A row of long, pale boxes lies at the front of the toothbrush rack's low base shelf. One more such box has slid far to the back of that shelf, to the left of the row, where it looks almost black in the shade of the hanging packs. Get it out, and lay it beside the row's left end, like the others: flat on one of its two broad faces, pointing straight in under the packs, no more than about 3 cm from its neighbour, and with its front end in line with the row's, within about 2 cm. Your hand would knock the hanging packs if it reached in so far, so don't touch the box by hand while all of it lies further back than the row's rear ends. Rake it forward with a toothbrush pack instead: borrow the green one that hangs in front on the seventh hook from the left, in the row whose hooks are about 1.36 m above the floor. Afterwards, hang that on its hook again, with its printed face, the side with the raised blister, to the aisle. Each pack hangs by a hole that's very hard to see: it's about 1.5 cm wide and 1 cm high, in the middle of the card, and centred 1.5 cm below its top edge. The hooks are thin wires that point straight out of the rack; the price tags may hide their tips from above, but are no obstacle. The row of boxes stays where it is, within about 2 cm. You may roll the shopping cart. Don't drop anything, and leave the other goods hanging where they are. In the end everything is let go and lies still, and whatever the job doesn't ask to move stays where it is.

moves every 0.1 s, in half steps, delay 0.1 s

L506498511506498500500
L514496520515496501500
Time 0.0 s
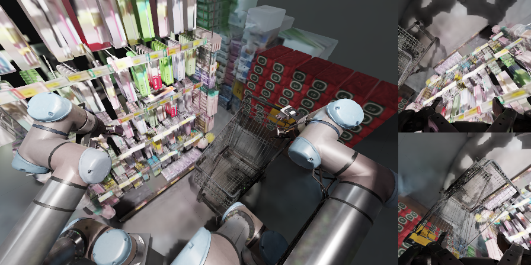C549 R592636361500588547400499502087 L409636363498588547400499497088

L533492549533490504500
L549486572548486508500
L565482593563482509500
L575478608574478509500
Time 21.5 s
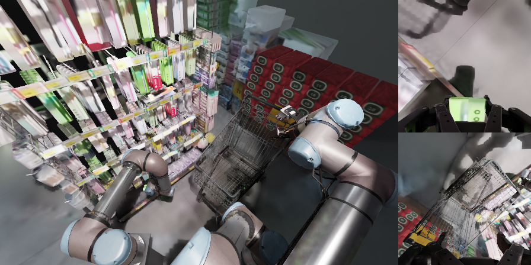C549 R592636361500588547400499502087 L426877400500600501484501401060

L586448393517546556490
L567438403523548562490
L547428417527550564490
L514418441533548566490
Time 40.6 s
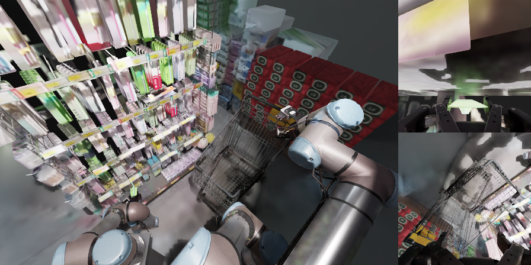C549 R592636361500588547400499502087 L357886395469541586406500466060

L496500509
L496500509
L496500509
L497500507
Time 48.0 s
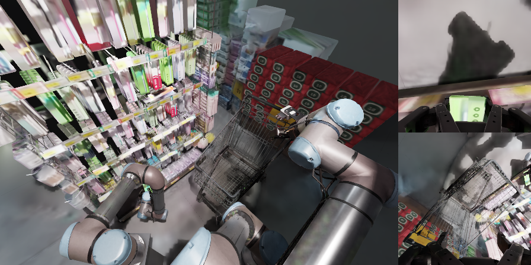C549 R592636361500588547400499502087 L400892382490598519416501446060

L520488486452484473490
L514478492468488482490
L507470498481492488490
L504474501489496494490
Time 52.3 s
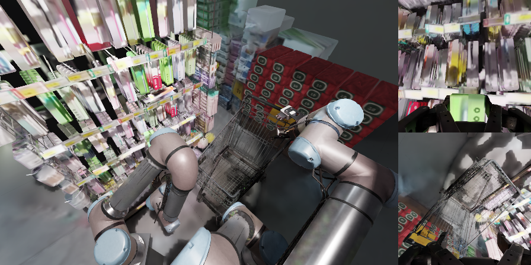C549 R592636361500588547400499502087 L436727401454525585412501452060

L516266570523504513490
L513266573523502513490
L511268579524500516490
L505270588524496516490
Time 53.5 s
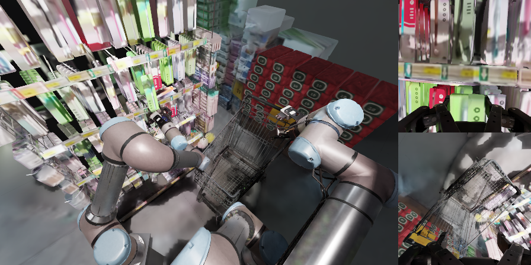C549 R592636361500588547400499502087 L435652440441489580420501441060

L438446607509486505490
L441470587505492504490
L447486572
L464496548
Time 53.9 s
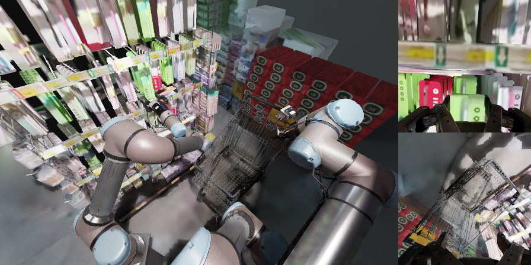C549 R592636361500588547400499502087 L428645451437484576423501436060

L478500530
L489502517
L496504509
L500504506
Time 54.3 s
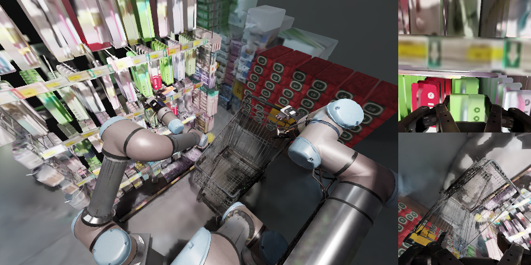C549 R592636361500588547400499502087 L425644455437484576423501436060

L501504503
L501504503
hold
hold
hold
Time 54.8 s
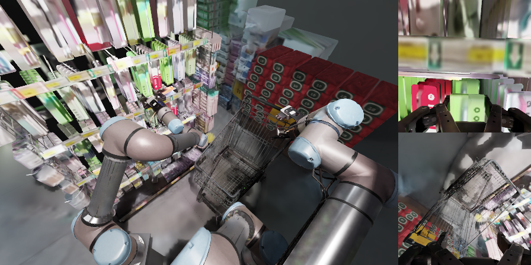C549 R592636361500588547400499502087 L425645455437484576423501436060

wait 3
L497502503
L493504508500502500490
L485502516
L478502524
L475504527
L474502529
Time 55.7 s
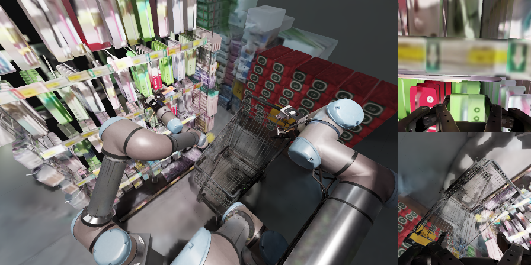C549 R592636361500588547400499502087 L423645457437484576423501437060

L478504524
L482506519
L489506513
L493504508
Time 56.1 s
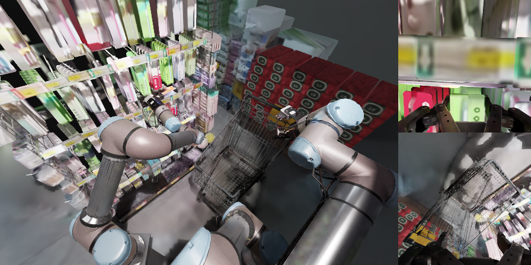C549 R592636361500588547400499502087 L421646460437484576423501437060

L496502505
hold
hold
hold
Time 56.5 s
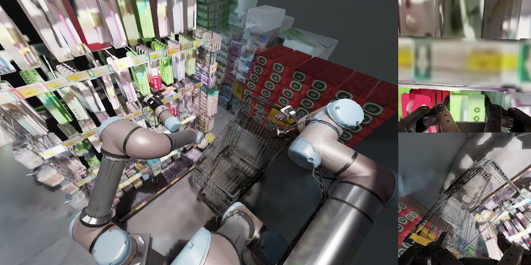C549 R592636361500588547400499502087 L420646461437484576423501437060

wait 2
L500500500500500500517
L500500500500500500517
L500500500500500500517
L500500500500500500517
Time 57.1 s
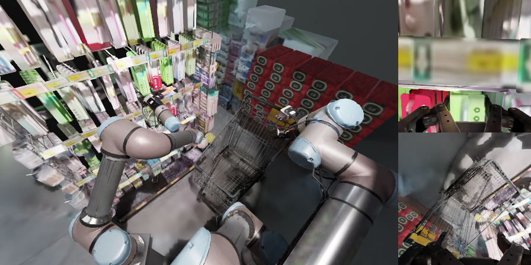C549 R592636361500588547400499502087 L420646461437484576423501437064

L500500500500500500513
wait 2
L515500484
L527500469
L559506428
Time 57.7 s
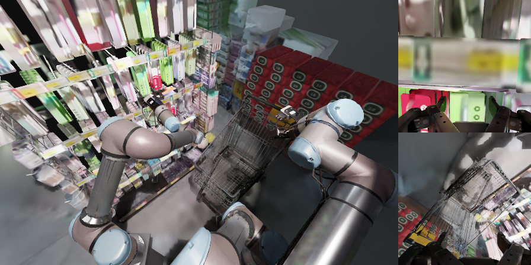C549 R592636361500588547400499502087 L421647460437484576423501437077

L588508392498502499500
L594542365491512495500
L591578346485520490500
L574620344478528485508
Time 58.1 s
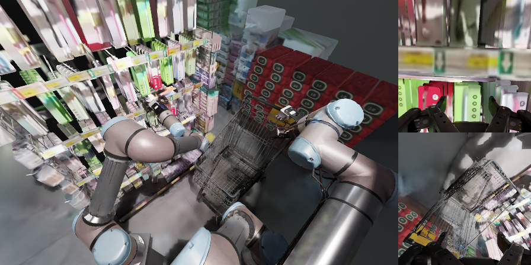C549 R592636361500588547400499502087 L431650447439486578421500439077

L557648344474532484508
L534674359472530483511
L519692372472526483510
L501706391474522484500
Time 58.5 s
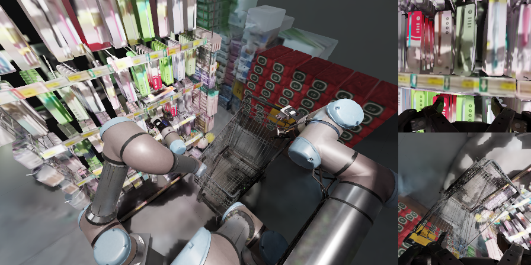C549 R592636361500588547400499502087 L438669430449499586414500449085

L491716405473516486500
L479724419475512486500
L473728430475510488500
L467730440476506489500
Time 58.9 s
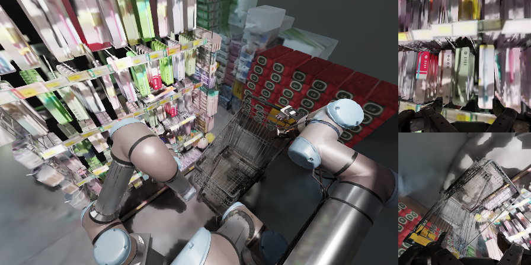C549 R592636361500588547400499502087 L437695419456511589410500455087

L462730447478504490500
L461732451478502490500
L458732452478502490500
L456732453478502490500
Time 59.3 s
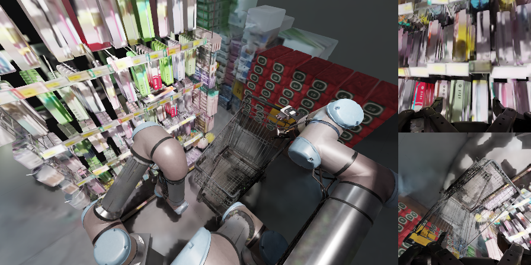C549 R592636361500588547400499502087 L433723413458521588410500457087

L456732453478502490500
L455732455478502491500
L457734456480502490500
L456734459479504492500
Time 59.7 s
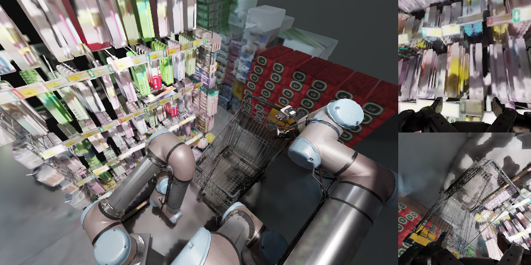C549 R592636361500588547400499502087 L428751408460531586409500458087

L455734461480504490500
L455734468479506492500
L453734471481508493500
L451734477481510493500
